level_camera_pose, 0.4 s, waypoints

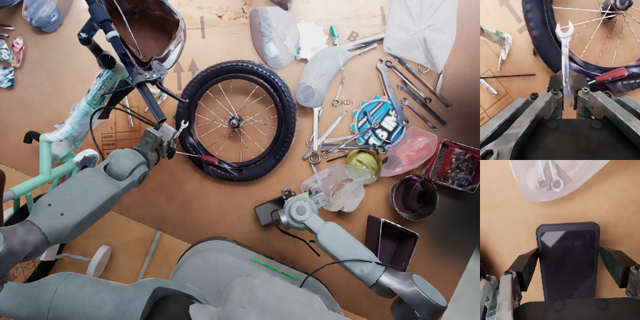R 175 1265 -101, 3 100 0, 38 -1 -92, 77. L -214 1120 122, 22 91 35, 84 0 -53, 8. Camera 1304, 0 100 5, 100 0 0
R544816225503600500538499408077 L446780280522591535584500447008

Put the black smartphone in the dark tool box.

R555791222512598513548506412035 L446780280522591535584500446000
